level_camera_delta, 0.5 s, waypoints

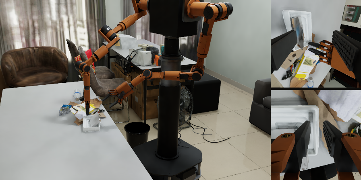R -326 832 1829, -4 99 10, -15 -11 98, 21. L -184 727 1740, -79 61 -5, -59 -79 -19, 57. Base. Camera 910, 0 34 94, 100 0 0

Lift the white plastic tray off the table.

R499523502500500502501 L500498501499500499499 B500500500
